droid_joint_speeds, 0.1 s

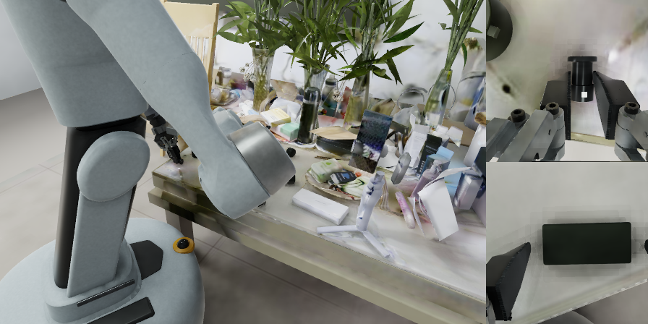R joints -36 53 -48 102 89 -21 60, 352 -81 16, 37 7 -93, 17 -99 0, 86. L joints -17 -34 129 -114 -66 -3 -26, 212 233 18, 24 -30 -92, -77 -64 0, 19. Camera -49 -720 631, 41 73 -54, 87 -49 0

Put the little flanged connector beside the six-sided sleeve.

[0.00, 0.00, 0.00, 0.00, 0.00, 0.00, 0.00, 0.12, -0.51, 0.27, 0.20, -0.37, 0.04, 0.28, 0.10, 1.00]
